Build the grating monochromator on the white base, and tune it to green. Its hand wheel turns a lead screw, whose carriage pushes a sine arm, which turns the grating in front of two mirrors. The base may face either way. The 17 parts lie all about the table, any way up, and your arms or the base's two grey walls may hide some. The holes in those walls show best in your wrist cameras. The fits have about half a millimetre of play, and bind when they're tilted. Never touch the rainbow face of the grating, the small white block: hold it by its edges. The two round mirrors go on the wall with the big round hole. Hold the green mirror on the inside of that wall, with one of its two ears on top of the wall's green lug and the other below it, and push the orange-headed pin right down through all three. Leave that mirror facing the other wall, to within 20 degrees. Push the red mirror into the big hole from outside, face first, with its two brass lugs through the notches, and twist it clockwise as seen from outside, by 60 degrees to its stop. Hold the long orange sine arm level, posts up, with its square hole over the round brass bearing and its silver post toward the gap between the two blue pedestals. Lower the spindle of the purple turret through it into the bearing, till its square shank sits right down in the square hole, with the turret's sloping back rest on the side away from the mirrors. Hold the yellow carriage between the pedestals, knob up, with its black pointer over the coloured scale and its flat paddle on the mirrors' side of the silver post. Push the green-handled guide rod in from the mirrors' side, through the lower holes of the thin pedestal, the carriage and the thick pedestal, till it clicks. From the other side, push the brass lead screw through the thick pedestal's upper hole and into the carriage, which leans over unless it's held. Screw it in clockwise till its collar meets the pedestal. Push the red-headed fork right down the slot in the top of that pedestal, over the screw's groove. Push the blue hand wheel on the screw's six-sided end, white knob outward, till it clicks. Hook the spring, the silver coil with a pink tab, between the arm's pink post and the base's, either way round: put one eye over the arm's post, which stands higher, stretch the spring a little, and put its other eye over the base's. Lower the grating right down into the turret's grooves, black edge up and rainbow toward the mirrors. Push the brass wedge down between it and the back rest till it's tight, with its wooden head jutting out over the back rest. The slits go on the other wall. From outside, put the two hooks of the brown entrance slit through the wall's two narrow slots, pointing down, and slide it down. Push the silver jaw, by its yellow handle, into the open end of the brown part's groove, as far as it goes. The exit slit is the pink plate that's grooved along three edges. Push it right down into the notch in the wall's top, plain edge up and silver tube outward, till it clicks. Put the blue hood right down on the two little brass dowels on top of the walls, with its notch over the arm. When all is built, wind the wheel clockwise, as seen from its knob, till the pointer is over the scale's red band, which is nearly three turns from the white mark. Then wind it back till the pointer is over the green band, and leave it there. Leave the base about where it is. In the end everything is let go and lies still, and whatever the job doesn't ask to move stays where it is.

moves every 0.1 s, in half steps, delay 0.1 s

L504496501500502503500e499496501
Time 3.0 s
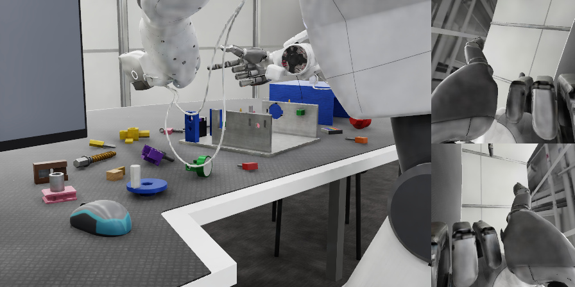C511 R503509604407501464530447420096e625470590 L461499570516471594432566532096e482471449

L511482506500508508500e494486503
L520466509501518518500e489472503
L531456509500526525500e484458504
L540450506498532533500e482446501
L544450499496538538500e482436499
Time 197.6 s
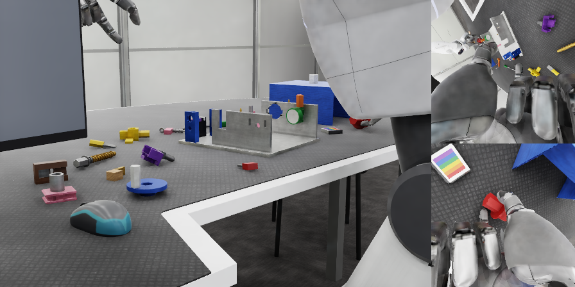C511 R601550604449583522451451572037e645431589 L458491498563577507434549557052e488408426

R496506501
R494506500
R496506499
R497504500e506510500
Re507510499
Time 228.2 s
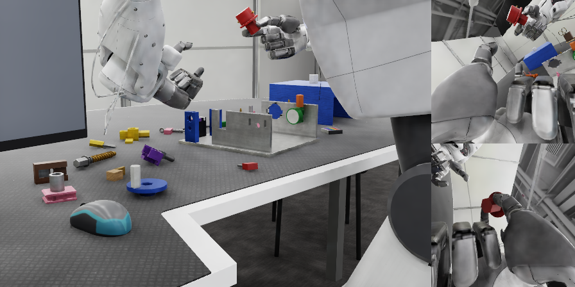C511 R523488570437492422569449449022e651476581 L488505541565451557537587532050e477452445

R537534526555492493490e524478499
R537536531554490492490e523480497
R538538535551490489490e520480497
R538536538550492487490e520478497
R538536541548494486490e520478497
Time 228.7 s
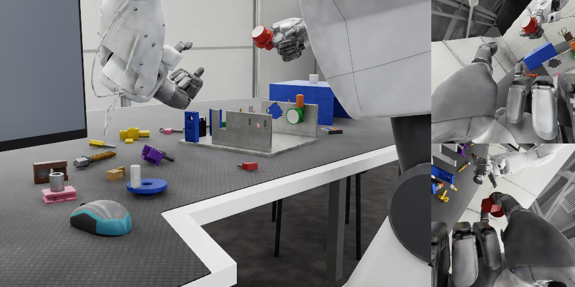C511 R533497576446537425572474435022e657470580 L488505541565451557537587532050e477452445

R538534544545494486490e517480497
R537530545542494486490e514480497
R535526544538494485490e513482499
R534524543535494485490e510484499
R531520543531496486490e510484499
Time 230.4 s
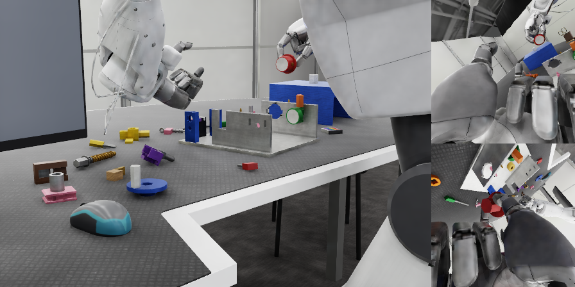C511 R548511595467586462575499433022e662463579 L488505541565451557537587532050e477452445

R485678482e459590490
R489646466499496499490e465572487
R494562477e483532494
R497510497
hold
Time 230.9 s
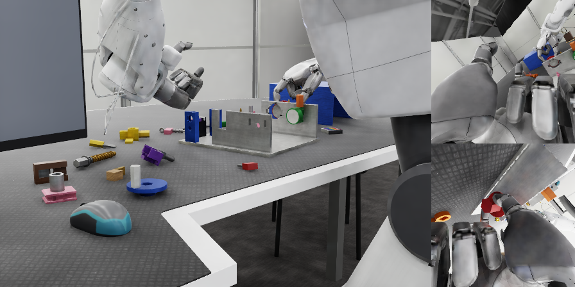C511 R546540592467586461575498434022e656477578 L488505541565451557537587532050e477452445

hold
hold
L500500500499502501500e500498500
L501502499499504510500e499490501
L499504496499504518500e499480504
L497504494497506528500e497470506
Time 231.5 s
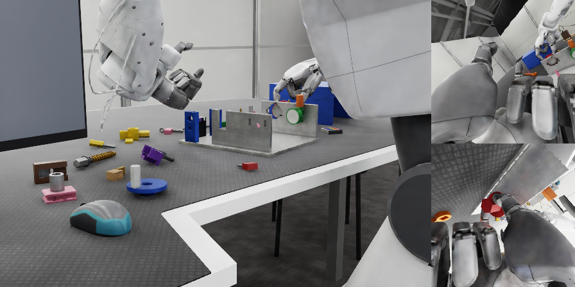C511 R546540592467586461575498434022e656477578 L488506540569455557534589530050e477450445

L492504491497510537500e499462504
L484502487497512542500e499454504
L479502482498512549500e500446503
L470498476500514554500e503440500
L463494469503516557500e506438497
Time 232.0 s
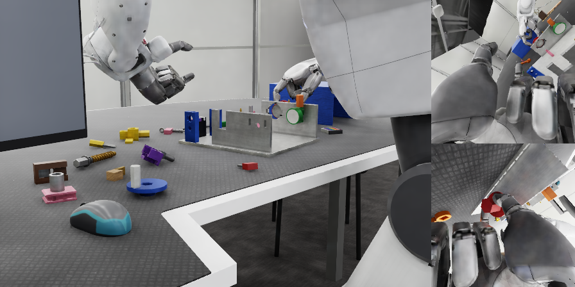C511 R546540592467586461575498434022e656477578 L485507536586487550499596526050e476439446

L456490464504518558500e509434494
L451482459505520559500e513434490
L446476452505522559500e517432486
L446470446505524557500e520434483
L448468442504526555500e523436480
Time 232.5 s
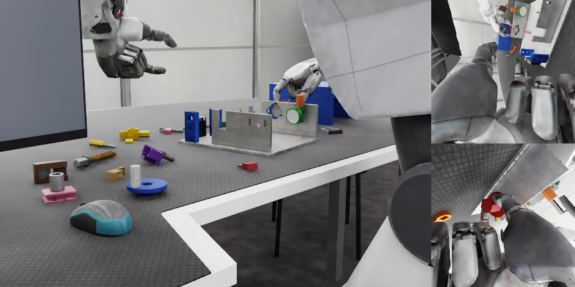C511 R546540592467586461575498434022e656477578 L473504524588534533455582535050e480422444

L449464440504526550500e524442479
L455462438503524542500e526446477
L461464438501524538500e527452476
L466468440500522534500e526460477
L475472446498520527500e523466480
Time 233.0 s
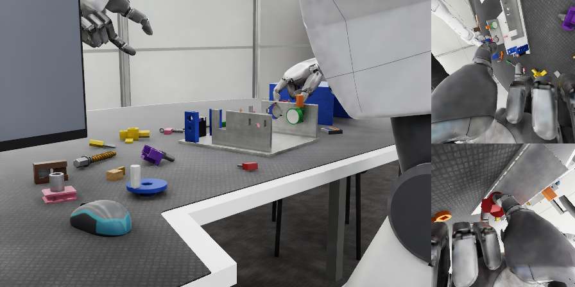C511 R546540592467586461575498434022e656477578 L462496507572568515435558550050e486408438

L480476455500516520500e520474483
L485482467500512514500e514482486
L493488482500506508500e509490492
L497494494e506494497
hold
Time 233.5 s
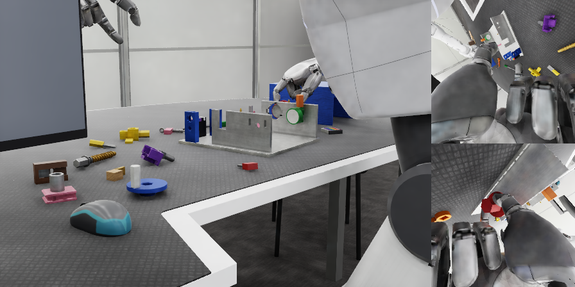C511 R546540592467586461575498434022e656477578 L458491498563577507434549557050e490402435

hold
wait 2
R497500497
R496498493501500501490
R496498493
R497500494501502501490
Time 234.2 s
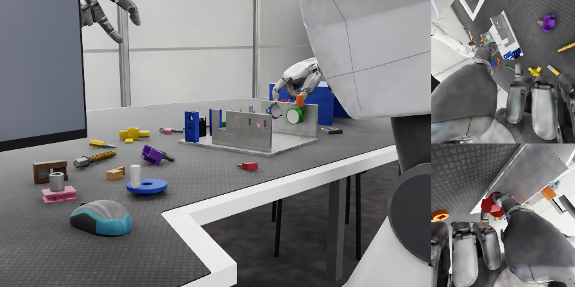C511 R545539591467586461575499434022e656477578 L458491498563577507434549557050e490402435

hold
hold
R499502499
R497502497
R496500496
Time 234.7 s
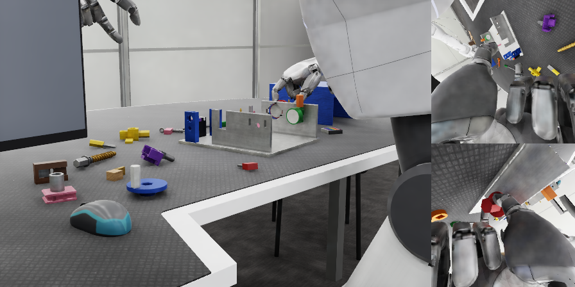C511 R545539590466586462574500433022e656477577 L458491498563577507434549557050e490402435

R497500494
R496500493
R496500493
R496500493
R493500493
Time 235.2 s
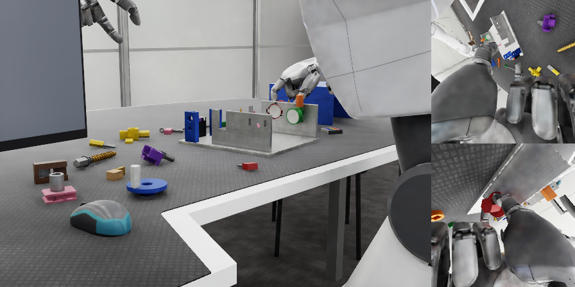C511 R544539589466586462574500433022e656478577 L458491498563577507434549557050e490402435

R493500493
R496500496
R497500497
R496500496
R496500493
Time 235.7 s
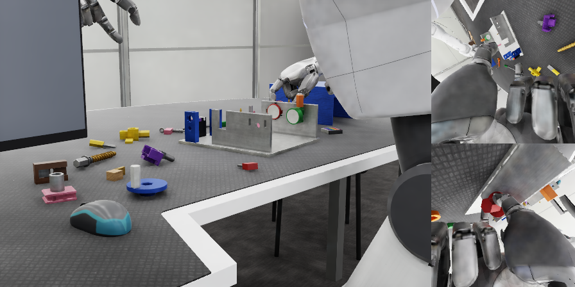C511 R543539587466586462574500433022e655478577 L458491498563577507434549557050e490402435

R496500493
R494500494
R494500494
R494500494
R496500496
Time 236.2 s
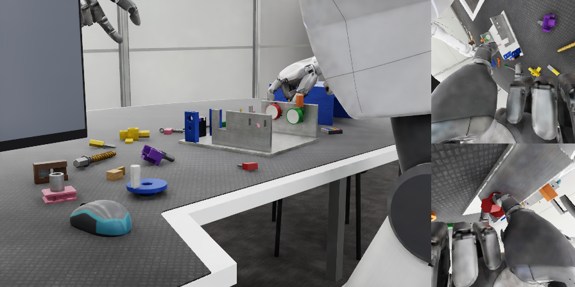C511 R541539586466586462574500433022e655479577 L458491498563577507434549557050e490402435

R496500496
R496500496
R497500497
R497500497
hold
